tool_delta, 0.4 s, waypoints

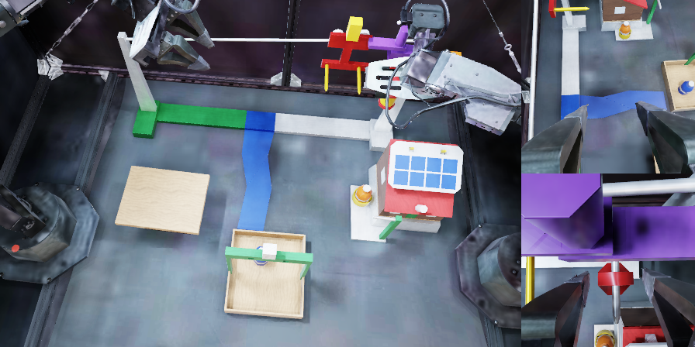R 262 609 487, 5 82 57, 100 0 -8, 44. L -78 511 466, 76 65 -8, -9 -2 -100, 40. Camera 838, 2 90 44, 100 -2 0

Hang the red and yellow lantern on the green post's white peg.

R500501500500500501483 L500500500500500500501
